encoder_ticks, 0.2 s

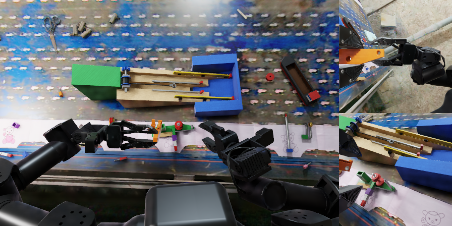R joints -12 -53 53 -161 -123 -55 -69, 302 -67 218, 43 47 -77, -79 -22 -57, 52. L joints -44 71 -86 -95 33 -61 -35, 281 106 243, -4 -100 -5, -89 6 -45, 28. Camera 153 -7 1102, 24 7 -97, 1 -100 -7
1907,1441,2651,213,647,1424,1257,52,1552,2860,1074,963,2427,1359,1650,28

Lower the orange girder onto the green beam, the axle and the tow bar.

1867,1554,2708,244,746,1339,1156,51,1686,2624,1197,1157,2365,1234,1689,13
